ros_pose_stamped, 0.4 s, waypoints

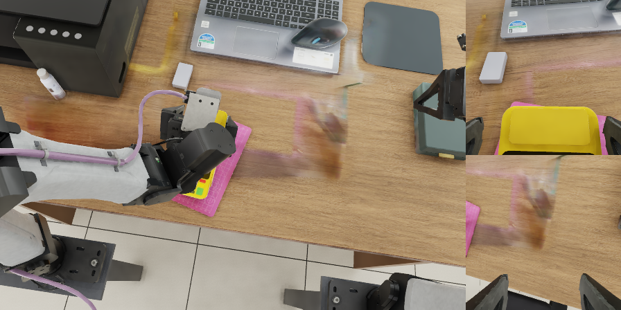R 298 -293 257, 28 27 -92, 15 -96 -24, 53. L 303 71 89, 86 -6 -50, -8 -100 -2, 89. Camera -3 8 714, 35 -1 -94, 14 -99 6
right_pose: {position: {x: 0.2980, y: -0.2933, z: 0.2573}, orientation: {x: -0.979, y: -0.057, z: -0.149, w: 0.129}}
right_gripper: {position: 0.0527}
left_pose: {position: {x: 0.3026, y: 0.0711, z: 0.0885}, orientation: {x: 0.865, y: -0.039, z: 0.500, w: 0.012}}
left_gripper: {position: 0.0887}

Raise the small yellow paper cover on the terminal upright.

right_gripper: {position: 0.0535}
left_pose: {position: {x: 0.3031, y: 0.0673, z: 0.0946}, orientation: {x: 0.859, y: -0.043, z: 0.510, w: 0.014}}
left_gripper: {position: 0.0896}
